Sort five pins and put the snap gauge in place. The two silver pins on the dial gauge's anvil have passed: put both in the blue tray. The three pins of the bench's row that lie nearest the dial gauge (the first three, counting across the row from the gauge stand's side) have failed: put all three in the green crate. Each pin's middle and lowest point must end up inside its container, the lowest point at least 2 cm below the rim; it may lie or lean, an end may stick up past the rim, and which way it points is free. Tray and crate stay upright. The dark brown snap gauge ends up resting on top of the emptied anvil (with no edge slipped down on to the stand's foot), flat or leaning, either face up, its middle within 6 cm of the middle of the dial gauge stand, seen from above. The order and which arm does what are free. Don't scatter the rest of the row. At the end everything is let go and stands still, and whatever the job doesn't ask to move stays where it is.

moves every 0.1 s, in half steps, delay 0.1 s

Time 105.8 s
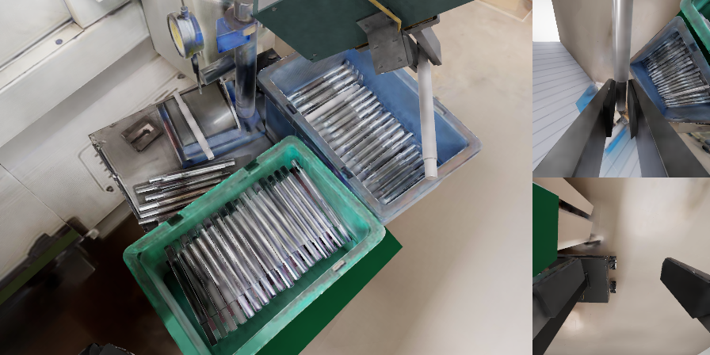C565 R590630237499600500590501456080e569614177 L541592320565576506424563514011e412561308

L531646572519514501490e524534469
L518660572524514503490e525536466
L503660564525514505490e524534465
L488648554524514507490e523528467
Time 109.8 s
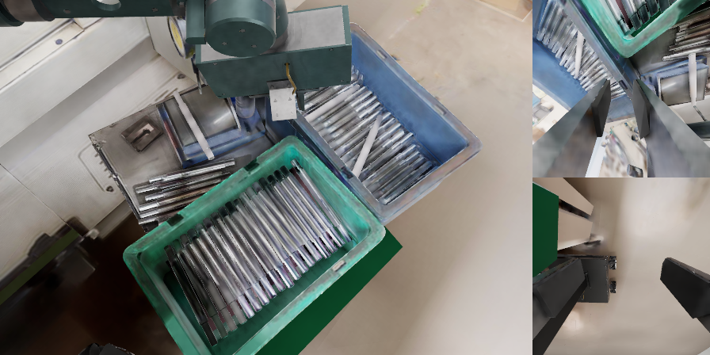C565 R590630237499600500590501456080e569614177 L508629332516597519401517498022e412567306

L399590493488452516500e471608463
L382596490487448518500e468610453
L389584487489452517500e469592455
L424556488493468513500e479558468
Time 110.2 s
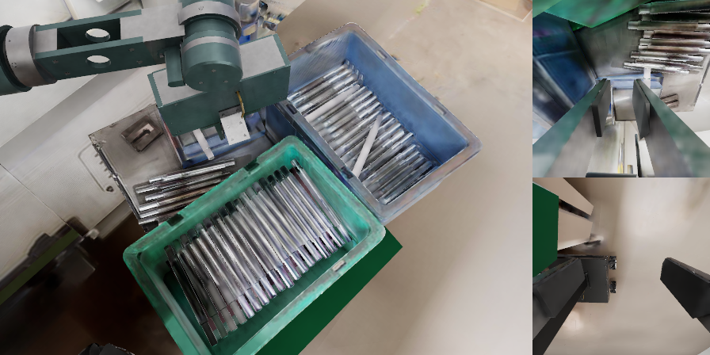C565 R590630237499600500590501456080e569614177 L486646332498599515407504463022e407585299

L469524494497488504500e492524486
L494506497
hold
hold
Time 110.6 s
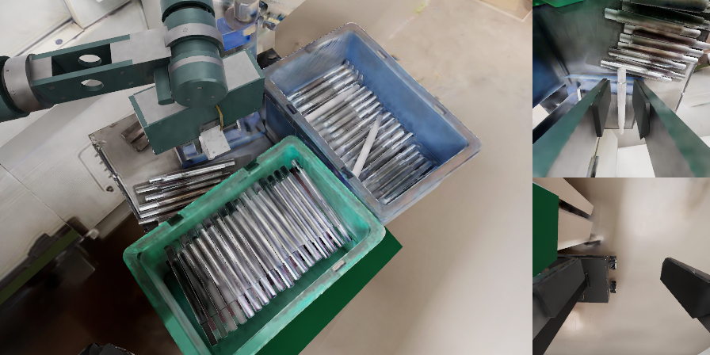C565 R590630237499600500590501456080e569614177 L480651331494599512411500454022e404592296

hold
L499518503e503502496
L497550506501498502500e501508493
L494556506e498510492
L496530500e500506496
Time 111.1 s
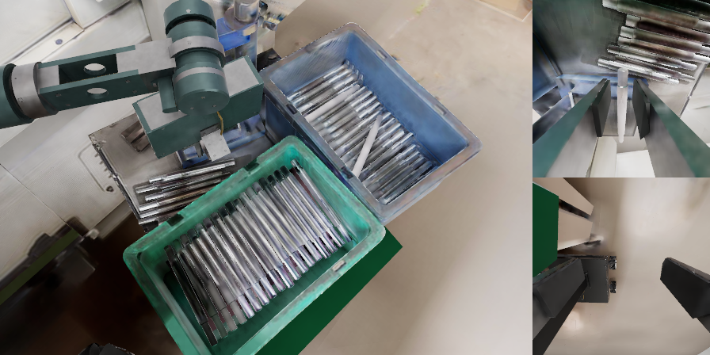C565 R590630237499600500590501456080e569614177 L479657332493599513412500453022e404593295

L497506499
hold
hold
hold
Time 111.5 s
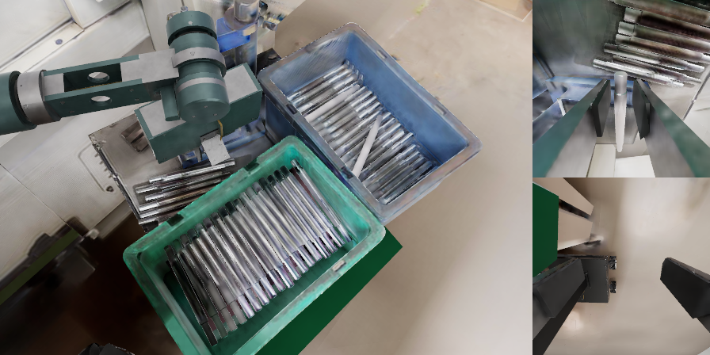C565 R590630237499600500590501456080e569614177 L479659332493599513412500453022e404593295

hold
L502500499500500500479
L500500500500500500479
L500500500500500500490
L500500500500500500490
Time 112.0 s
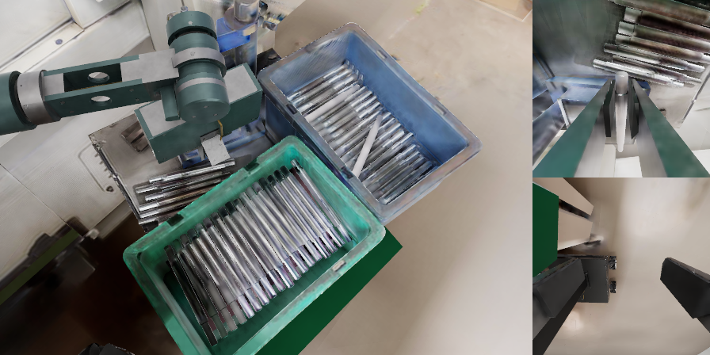C565 R590630237499600500590501456080e569614177 L479659332493599513412500453011e404593295

L500500500500500500490
L500494500
L500486500
L501478502
L501472502
L501478502
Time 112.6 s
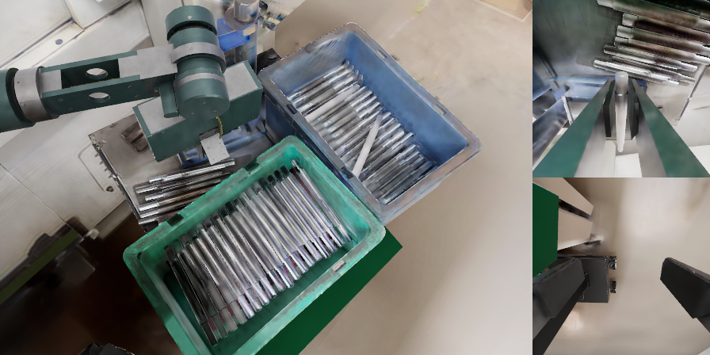C565 R590630237499600500590501456080e569614177 L479656331493599512412499453011e404593295

L500490500e495490512
Le495492512
hold
hold
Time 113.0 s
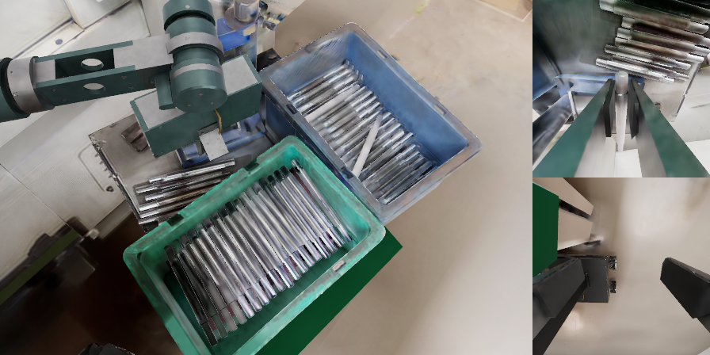C565 R590630237499600500590501456080e569614177 L479654331493599512412499453011e403591297

hold
L511474478498494496490e504496500
L530418428493484490490e512490501
L537376394491480487490e518486500
L525396414493486490490e517488498
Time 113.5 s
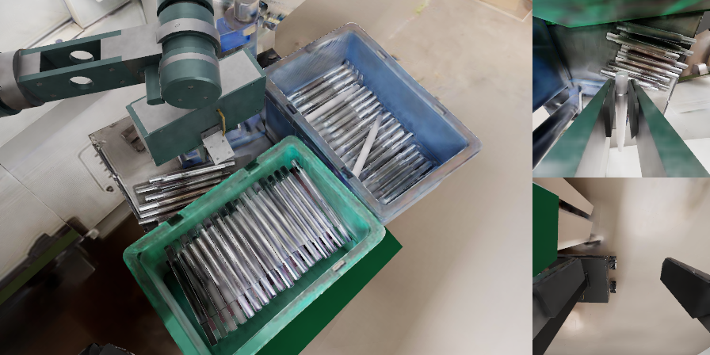C565 R590630237499600500590501456080e569614177 L482643322496600508416501446011e404590297

L510454463497496495490e509494500
L502492492
hold
hold
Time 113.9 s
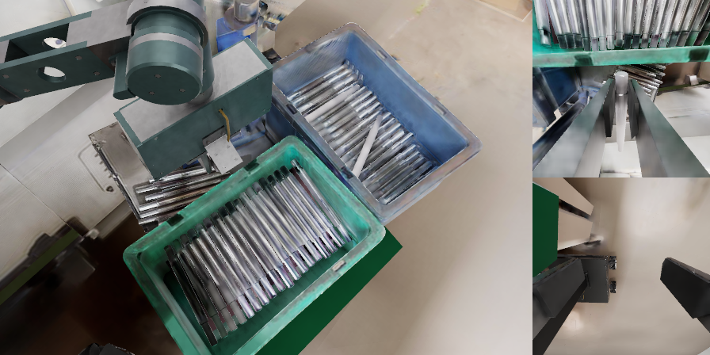C565 R590630237499600500590501456080e569614177 L484633314499600506418503442011e406589297

hold
L513500500e506490503
L545500499499500494490e521470509
L582498502498498488490e533448514
L608494508498496483490e545424517
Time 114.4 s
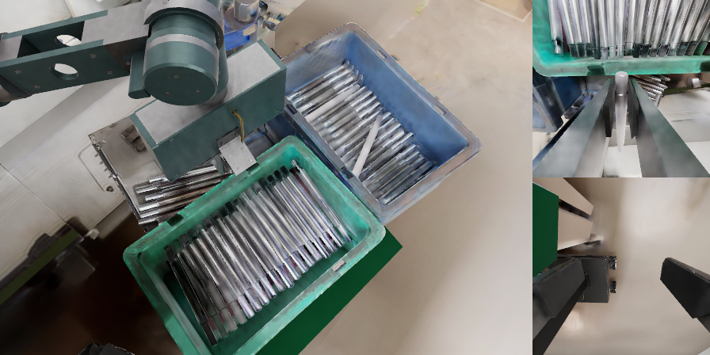C565 R590630237499600500590501456080e569614177 L491634313503600505419505442011e409584298

L619486519500492479490e550408517
L616476536504484478490e550400512
L607466552506480477490e546400505
L589458561506480477490e538410500
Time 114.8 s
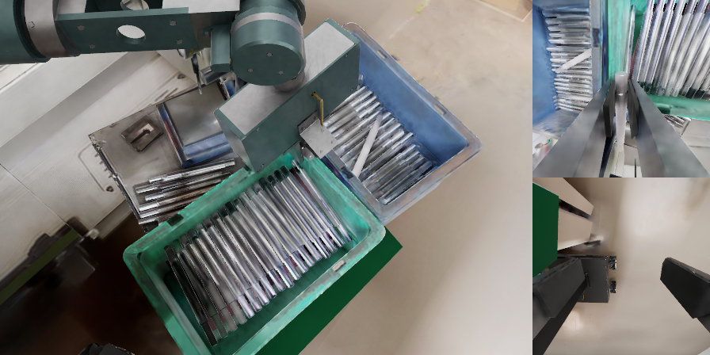C565 R590630237499600500590501456080e569614177 L516631318519598505426518435011e418567301

L566456560506482481490e529428496
L538468541505490488490e518454495
L515486515503496496490e508482498
L502498504
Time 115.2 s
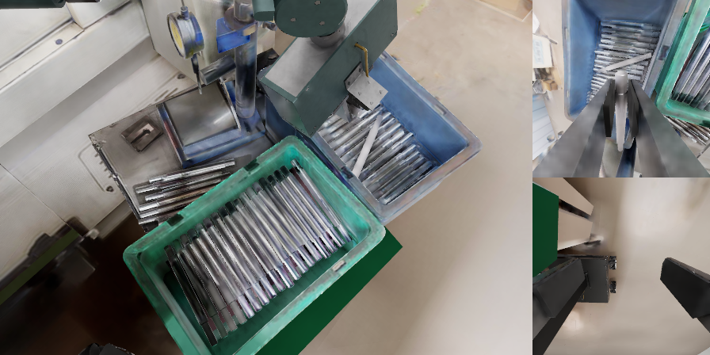C565 R590630237499600500590501456080e569614177 L528625327529595511436528429011e423554301

hold
hold
hold
L509526509500498496490e500518496
L524584524501492486490e500554484
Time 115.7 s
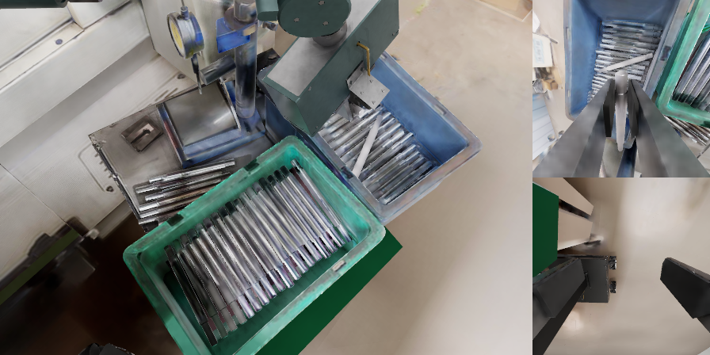C565 R590630237499600500590501456080e569614177 L529625328530595512437529428011e424555300

L525630525504488482490e498578474
L511614512502490487490e499566476
L502554499e500530487
L501512497
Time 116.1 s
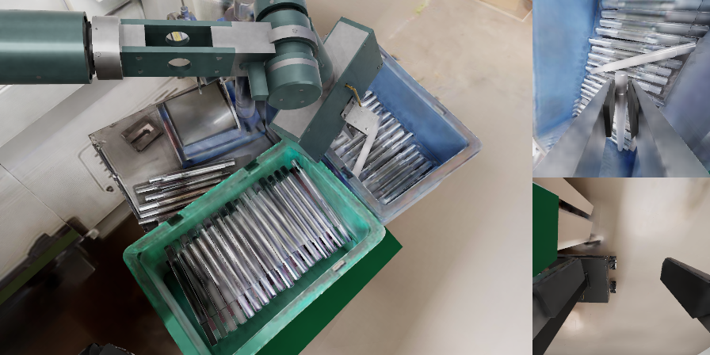C565 R590630237499600500590501456080e569614177 L532646333538591516444536425011e424566296

hold
hold
hold
L500490500500500500514
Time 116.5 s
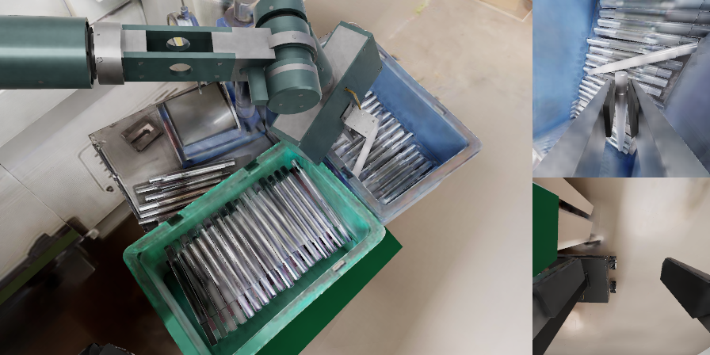C565 R590630237499600500590501456080e569614177 L533646332538591516444536425011e424567296

L500480500500500500510
L501486502
L499496503e500510496
Le501512493
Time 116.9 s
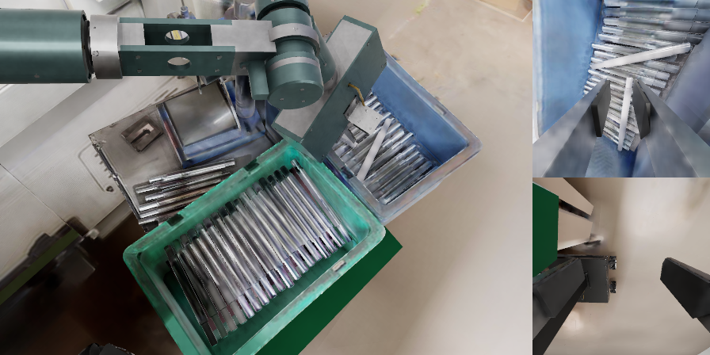C565 R590630237499600500590501456080e569614177 L533643332539591516445537425022e423566296

hold
hold
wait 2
L499496494e500502500
L498484479496498500500e494512501
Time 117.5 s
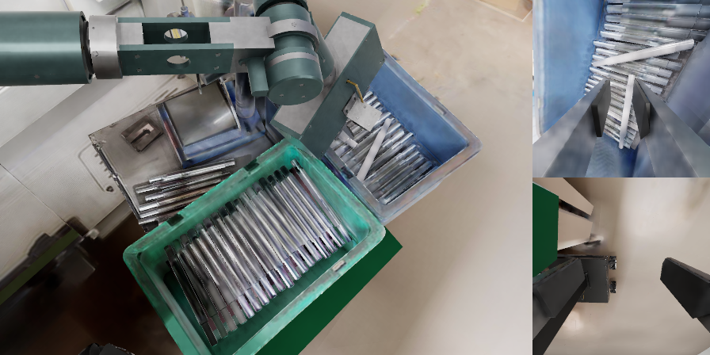C565 R590630237499600500590501456080e569614177 L533643332539591516445537425022e423568296

L495466464494494501500e488524499
L487448464496490500500e481534499
L480434470496486497500e475542500
L469428485497482495500e472544499
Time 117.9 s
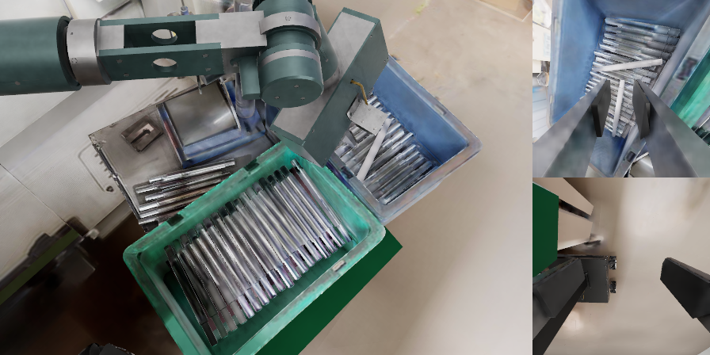C565 R590630237499600500590501456080e569614177 L531634326537591516449534421022e420573296

L462428497499480494500e474540498
L464442505501480493500e478532498
L476464506500486496500e486518499
L490488503e496506500
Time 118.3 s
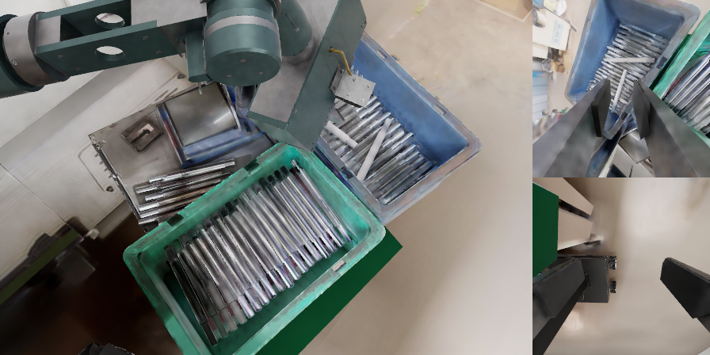C565 R590630237499600500590501456080e569614177 L524620325538590521461536415022e416580296

hold
hold
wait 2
L488504495498498501500e495510498
L458520481491492505500e484534491
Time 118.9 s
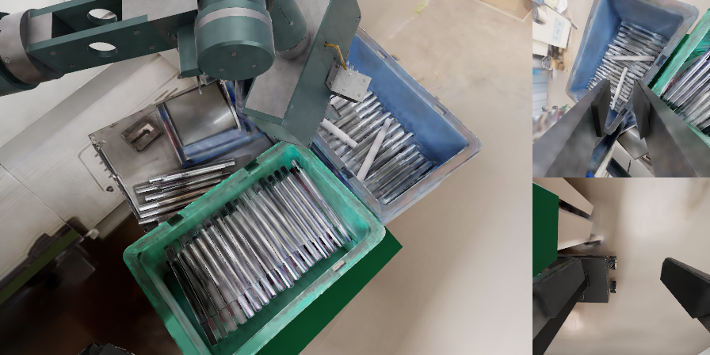C565 R590630237499600500590501456080e569614177 L523620325538590521463536414022e415582295

L420536468485484510500e470560477
L385548459480478513500e457580466
L361552456476472515500e447588456
L349548458477468517500e444586450
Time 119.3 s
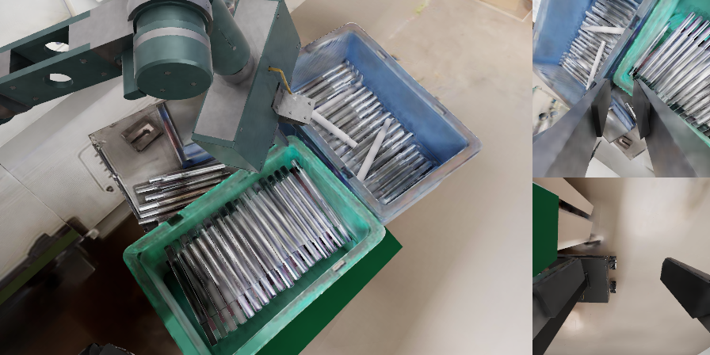C565 R590630237499600500590501456080e569614177 L503627319528595515472523407022e408594290

L354540460480470518500e446574449
L378532467485474515500e454558456
L423520480490484507500e471536470
L472508490496494502500e486514487
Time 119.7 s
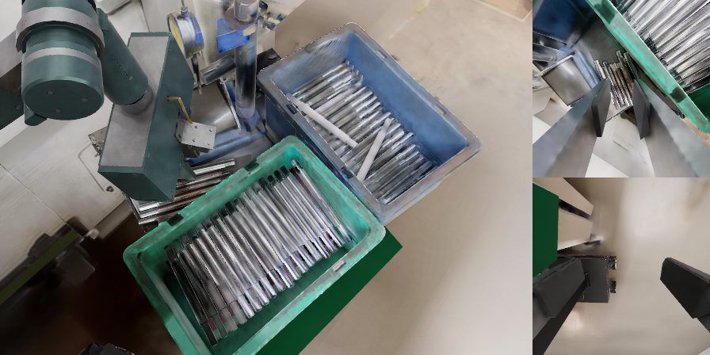C565 R590630237499600500590501456080e569614177 L476634312514599507490508401022e399607281

L495502498
hold
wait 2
L478534514496488505500e489512488
L421610542489460513500e462538459
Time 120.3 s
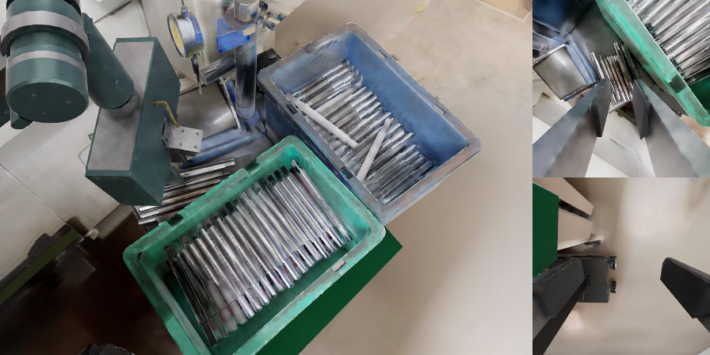C565 R590630237499600500590501456080e569614177 L473636312513599506494507400022e396610279

L365670549484442520500e443556435
L374648526486454521500e449544443
L437568504494480510500e477520474
L488512499
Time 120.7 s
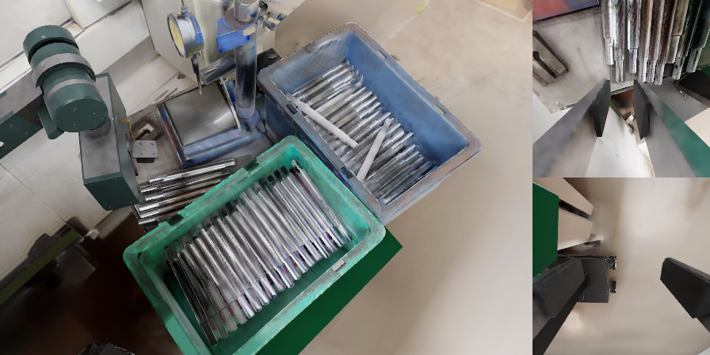C565 R590630237499600500590501456080e569614177 L450663319500600500525500403022e388617270

hold
hold
hold
L500518500e498502496
L499548503501502502500e493506488
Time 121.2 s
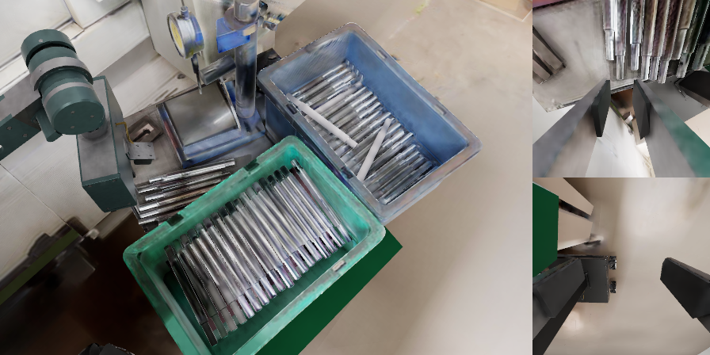C565 R590630237499600500590501456080e569614177 L450664319500600500525500403022e387618269

L495554503501504502500e492508486
L496530500e495504491
L497506499
hold
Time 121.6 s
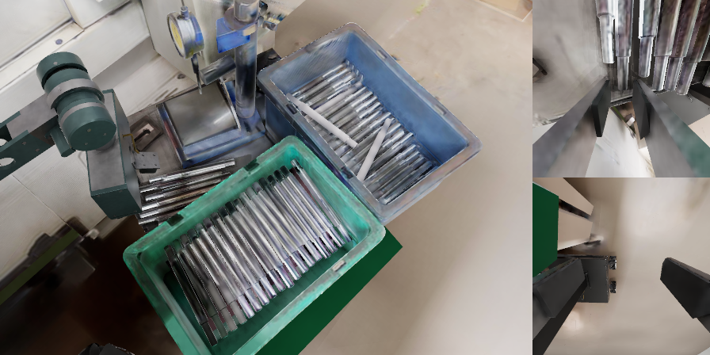C565 R590630237499600500590501456080e569614177 L450671320499600501524501403022e386619268

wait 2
L507502501e502498504
L518504504e508492511
L519504506e509492513
L514502504e505496509
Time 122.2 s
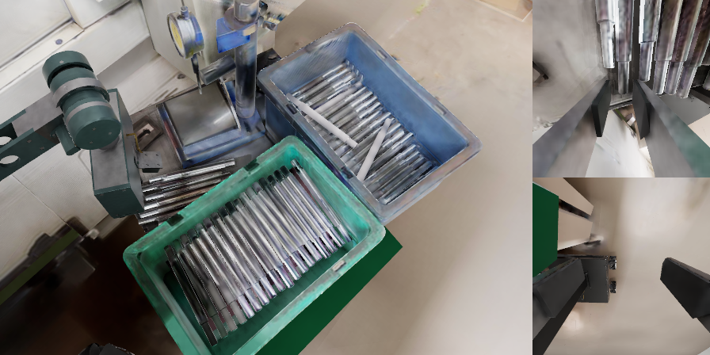C565 R590630237499600500590501456080e569614177 L450671320499600500523501403022e387618268

L522506504e506494508
L525504514e506494511
L525506509e506494511
L508502502
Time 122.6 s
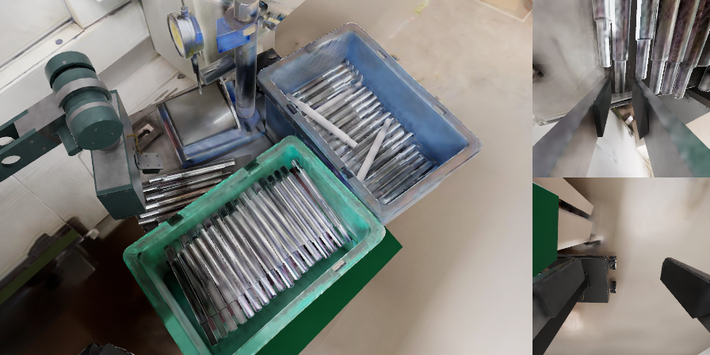C565 R590630237499600500590501456080e569614177 L452671320499600500525500403021e387618269

hold
hold
hold
L500500500501500502480
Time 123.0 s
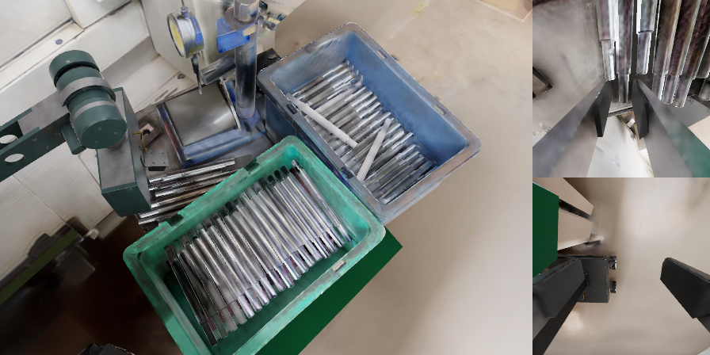C565 R590630237499600500590501456080e569614177 L453671321500600501524501403021e388618269

L500500500500500500480
L500500500500500500490
L500500500500500500490
L500500500500500500490
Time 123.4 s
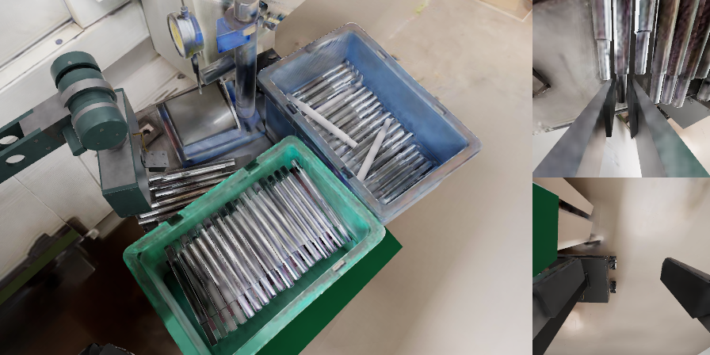C565 R590630237499600500590501456080e569614177 L453671321499600501524501403011e388618269

L500492500
L500484500
L501478502
L501474502e484492529
L501478502e479492534
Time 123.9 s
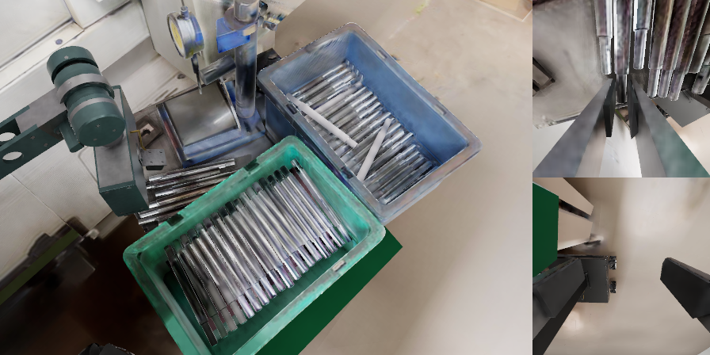C565 R590630237499600500590501456080e569614177 L453669320499600500524500403011e388617270

L497488506
L499496503
hold
hold
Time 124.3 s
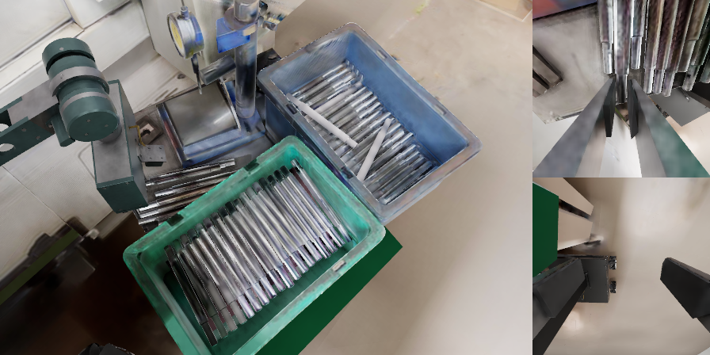C565 R590630237499600500590501456080e569614177 L453666320499600500524501403011e387616274

hold
L522474495500498496490e511494508
L573406484498494483490e535474527
L618332467494492472490e561452547
L625292449493494470490e575436555
L597306444496500475490e568434547
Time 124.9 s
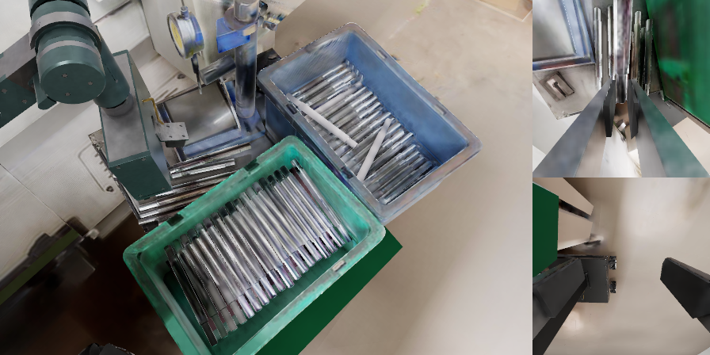C565 R590630237499600500590501456080e569614177 L469643315513599497529493404011e393610280

L558370460500502482490e544454531
L523446483501502493490e518480513
L505488497
hold
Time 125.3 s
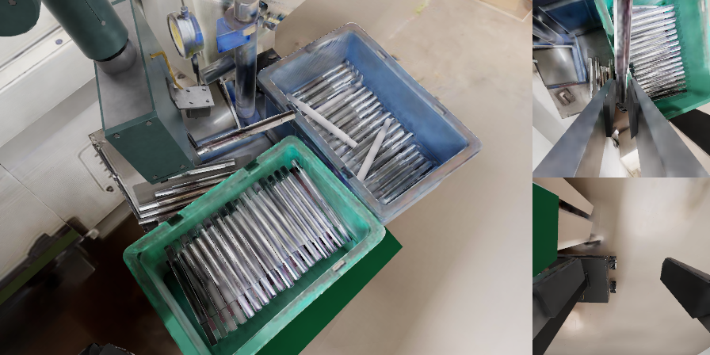C565 R590630237499600500590501456080e569614177 L480620308523597495527489404011e402602286

hold
hold
L512510489499502503490e503494505
L540540461497510511490e509480518
L557576433497514520490e517464532
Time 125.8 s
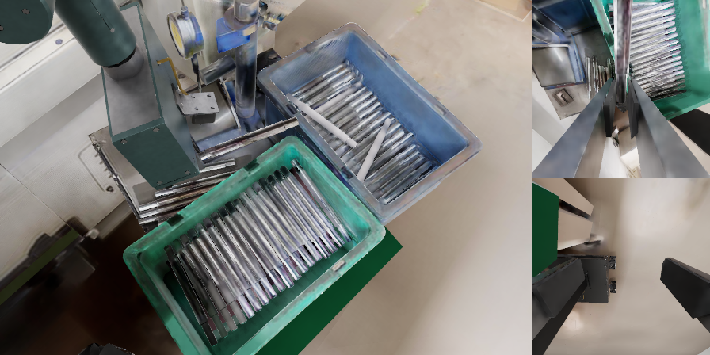C565 R590630237499600500590501456080e569614177 L482623305520598494525489404011e403601287

L544600429498512526490e520454537
L517602448499506528490e520456533
L499572476502500521490e513470520
L497528495502498508490e506486508
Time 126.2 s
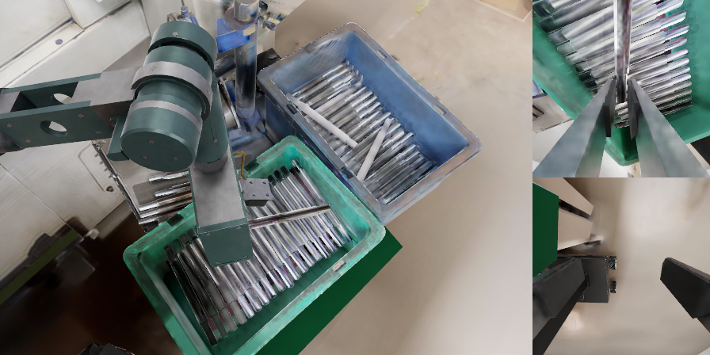C565 R590630237499600500590501456080e569614177 L490641292503600491521491403011e406593293

L498504501
hold
hold
hold
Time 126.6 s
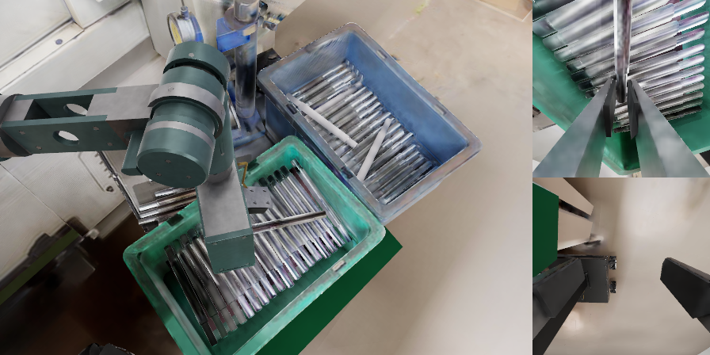C565 R590630237499600500590501456080e569614177 L489643292501600492521492403011e406592294

L500490500500500500514
L500480500500500500510
L503486501
hold
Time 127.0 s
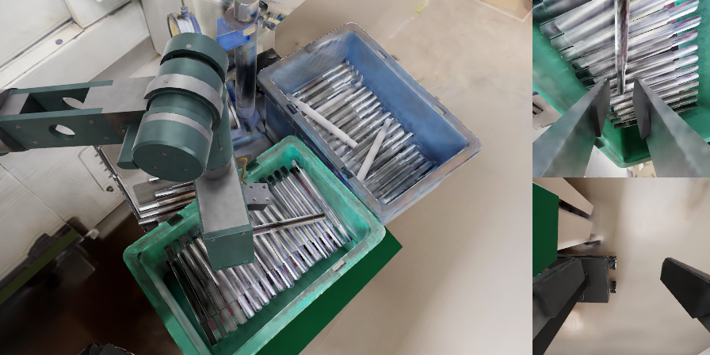C565 R590630237499600500590501456080e569614177 L489641292501600492522492403022e407591294

hold
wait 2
L498476505501502497500e502508492
L488422524503500489500e503526471
L471392543504494482500e503538455
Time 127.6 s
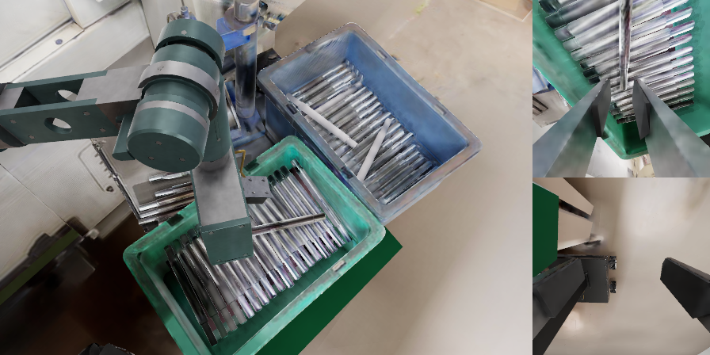C565 R590630237499600500590501456080e569614177 L489636294503600493521493403022e407592293

L465418537501492486500e502532461
L482468514499496494500e501514481
L496496502
hold
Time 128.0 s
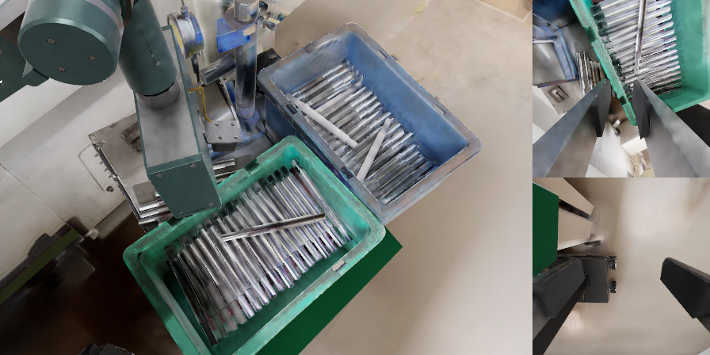C565 R590630237499600500590501456080e569614177 L484623300510599495524492403022e407598287

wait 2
L492516511e494510494
L470558541500496500500e473536478
L432610572501494502500e446564458
L387650585504494507500e428580441
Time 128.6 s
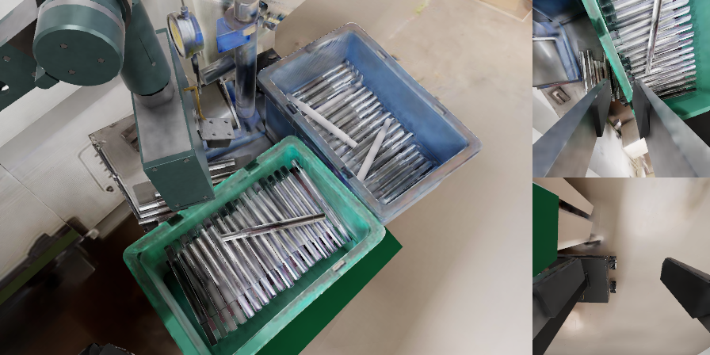C565 R590630237499600500590501456080e569614177 L480631307511599496525493403022e403602284

L357662576506496515500e423576432
L355644555503498519500e433560438
L398592529500500513500e455536458
L456538507501500506500e482514483
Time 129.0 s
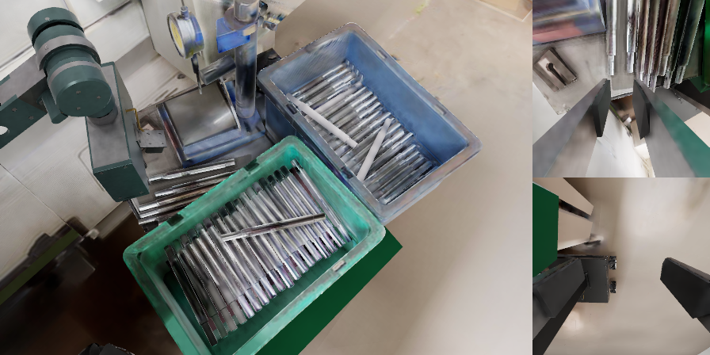C565 R590630237499600500590501456080e569614177 L453660321501600499527499404022e390616272

L493508499
hold
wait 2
L512510505500502500500e506496506
L538534516500508500500e514486522
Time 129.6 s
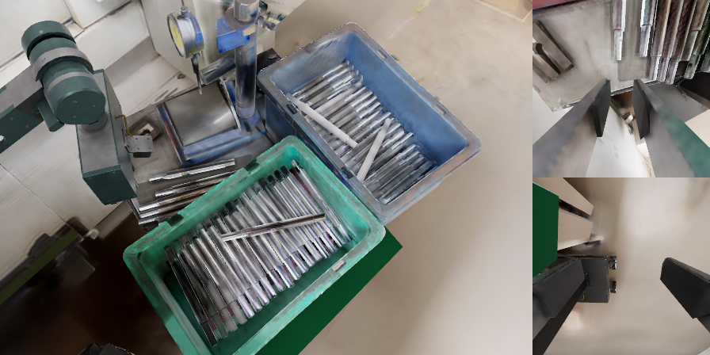C565 R590630237499600500590501456080e569614177 L450664322499600500526500404022e388617271

L552552522501512502500e520478533
L540542520504510503500e515480528
L515518510e507492512
L502502504
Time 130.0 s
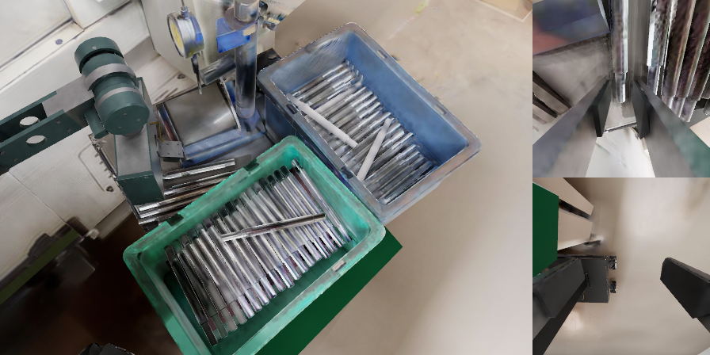C565 R590630237499600500590501456080e569614177 L457671325499600501519501402022e391614275

L514510509e504494507
L513506511e503494510
L505502504
L515508515e503494510
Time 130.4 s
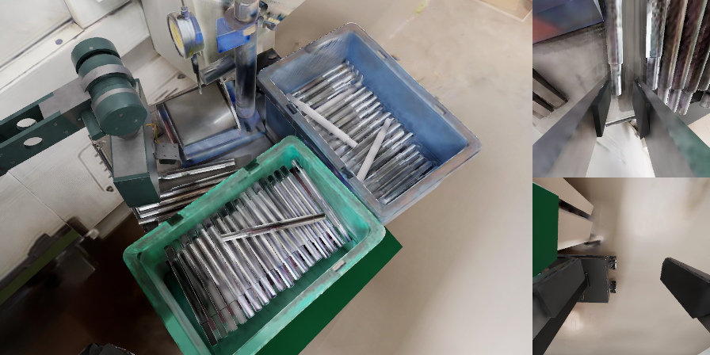C565 R590630237499600500590501456080e569614177 L456671324498600500519501402022e391614275

L518508517e502494512
L506502508e501496506
L513508520e502492512
L500500504
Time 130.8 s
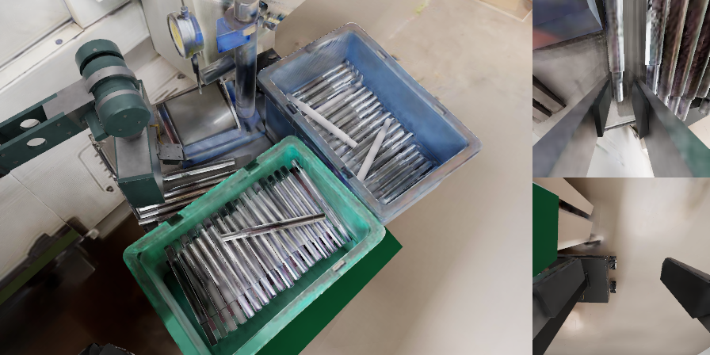C565 R590630237499600500590501456080e569614177 L457671324498600500520500402021e391614275

L506504515e500496509
L497498504
hold
hold
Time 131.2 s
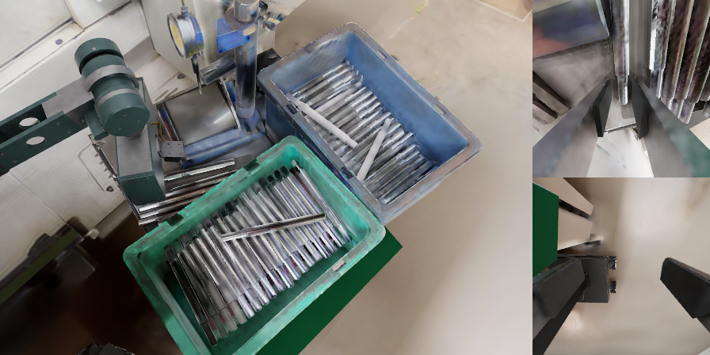C565 R590630237499600500590501456080e569614177 L458671325499600501520502402021e391614275

hold
L500500500500500500480
L500500500500500500480
L500500500500500500490
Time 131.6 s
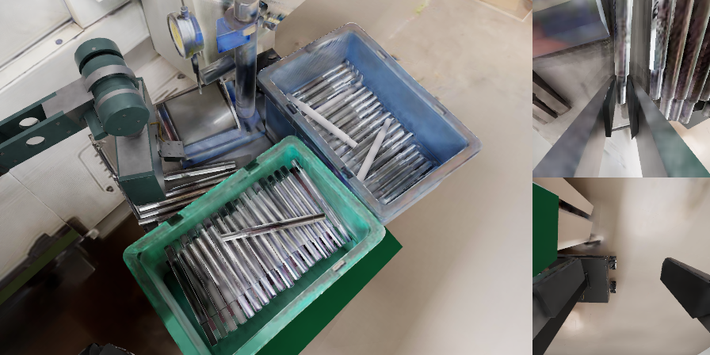C565 R590630237499600500590501456080e569614177 L458671325499600501520502402011e391614275

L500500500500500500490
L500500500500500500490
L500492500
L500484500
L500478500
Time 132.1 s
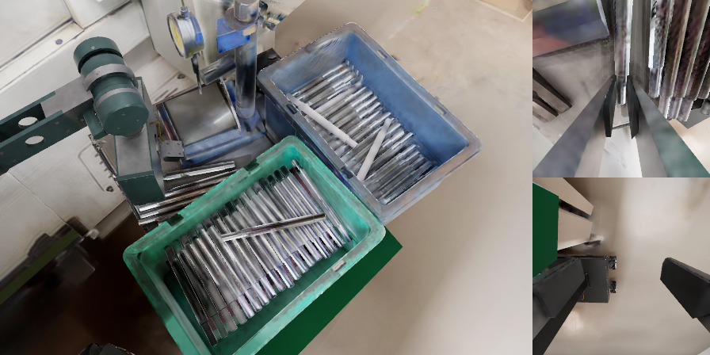C565 R590630237499600500590501456080e569614177 L458670325499600501520501402011e391614276

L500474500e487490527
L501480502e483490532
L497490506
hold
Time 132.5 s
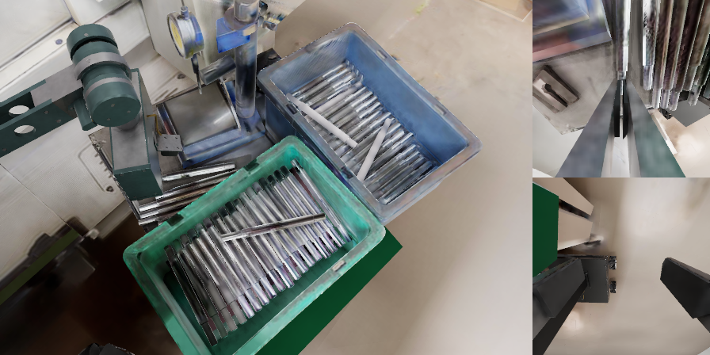C565 R590630237499600500590501456080e569614177 L458666325499600501520501402001e389613279

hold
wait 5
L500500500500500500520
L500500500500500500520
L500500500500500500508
